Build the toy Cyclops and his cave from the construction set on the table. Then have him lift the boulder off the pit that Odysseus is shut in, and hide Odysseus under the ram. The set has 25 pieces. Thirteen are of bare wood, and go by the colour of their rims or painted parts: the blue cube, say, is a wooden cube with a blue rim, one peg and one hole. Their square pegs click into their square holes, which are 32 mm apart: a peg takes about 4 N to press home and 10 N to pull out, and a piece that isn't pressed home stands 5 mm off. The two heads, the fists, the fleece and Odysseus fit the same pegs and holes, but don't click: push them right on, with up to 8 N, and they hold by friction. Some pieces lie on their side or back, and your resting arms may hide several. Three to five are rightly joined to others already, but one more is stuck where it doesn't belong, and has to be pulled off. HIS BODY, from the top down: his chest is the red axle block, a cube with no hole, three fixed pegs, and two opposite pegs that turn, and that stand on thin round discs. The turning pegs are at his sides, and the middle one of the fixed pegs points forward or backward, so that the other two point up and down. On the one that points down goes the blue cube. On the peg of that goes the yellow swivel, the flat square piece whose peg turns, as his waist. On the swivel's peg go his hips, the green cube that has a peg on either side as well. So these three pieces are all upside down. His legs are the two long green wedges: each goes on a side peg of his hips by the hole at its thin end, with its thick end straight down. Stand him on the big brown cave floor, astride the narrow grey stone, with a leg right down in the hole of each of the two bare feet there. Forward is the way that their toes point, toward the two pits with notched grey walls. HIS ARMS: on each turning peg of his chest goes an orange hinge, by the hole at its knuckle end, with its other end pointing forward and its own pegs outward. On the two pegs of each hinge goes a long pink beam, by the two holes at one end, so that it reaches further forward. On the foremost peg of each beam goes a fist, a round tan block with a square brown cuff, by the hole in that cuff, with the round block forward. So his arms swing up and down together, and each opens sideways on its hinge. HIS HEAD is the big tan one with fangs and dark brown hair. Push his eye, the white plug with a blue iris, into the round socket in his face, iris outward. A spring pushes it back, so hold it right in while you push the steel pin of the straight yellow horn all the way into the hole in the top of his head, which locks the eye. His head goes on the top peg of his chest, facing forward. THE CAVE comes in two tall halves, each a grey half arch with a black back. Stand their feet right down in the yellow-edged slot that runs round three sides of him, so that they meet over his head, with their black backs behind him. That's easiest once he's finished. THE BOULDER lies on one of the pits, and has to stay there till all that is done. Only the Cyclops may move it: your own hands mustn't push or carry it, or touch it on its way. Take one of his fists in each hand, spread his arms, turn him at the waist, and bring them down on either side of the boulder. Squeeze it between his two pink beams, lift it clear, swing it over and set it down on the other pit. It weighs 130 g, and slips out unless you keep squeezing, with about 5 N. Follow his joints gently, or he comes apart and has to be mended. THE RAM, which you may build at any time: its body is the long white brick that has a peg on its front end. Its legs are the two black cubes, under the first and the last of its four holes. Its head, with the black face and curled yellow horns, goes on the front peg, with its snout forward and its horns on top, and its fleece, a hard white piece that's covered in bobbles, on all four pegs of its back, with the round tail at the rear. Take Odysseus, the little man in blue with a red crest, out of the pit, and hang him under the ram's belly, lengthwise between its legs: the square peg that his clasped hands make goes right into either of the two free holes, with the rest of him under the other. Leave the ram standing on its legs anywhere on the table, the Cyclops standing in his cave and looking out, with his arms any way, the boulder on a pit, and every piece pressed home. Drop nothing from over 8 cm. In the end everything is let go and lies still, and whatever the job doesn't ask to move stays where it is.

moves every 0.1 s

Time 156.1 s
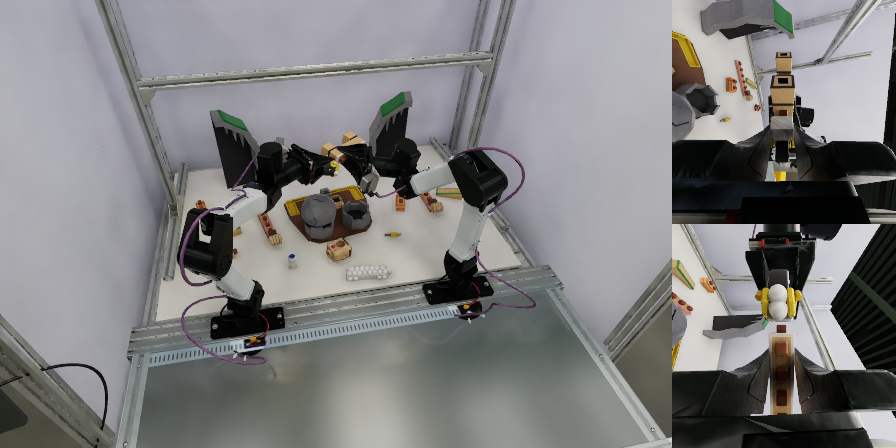C543 R499673508402483493518402493031 L495673500566506575518402492030

R500502499
hold
hold
hold
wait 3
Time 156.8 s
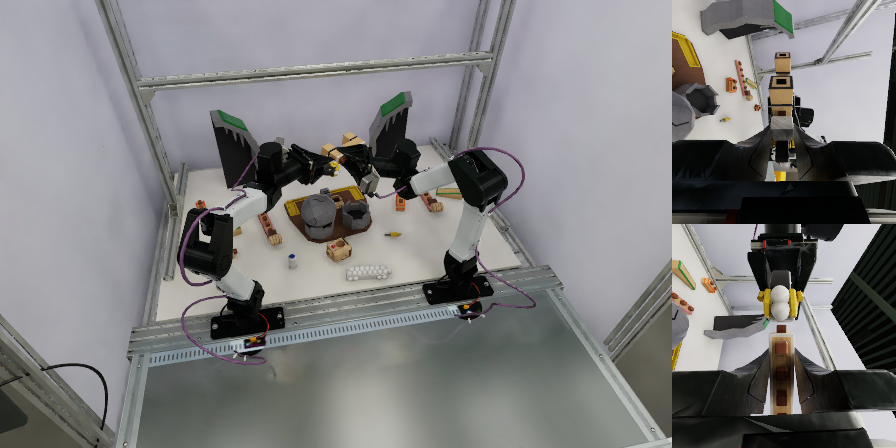C543 R499674508402483493517402494031 L495673500566506575518402492030

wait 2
R498500497500499500490
R496500494500498500490
R495499492
R494499491500497500490
R495499492
